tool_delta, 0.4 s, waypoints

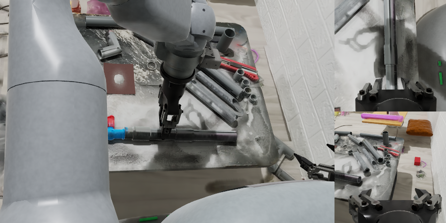R 512 737 360, -29 60 75, 94 2 35, 97. L 173 807 411, 4 96 -26, 7 -26 -96, 41. Camera 841, 19 85 49, 98 -22 0

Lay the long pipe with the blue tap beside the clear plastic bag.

L499500516501500500473
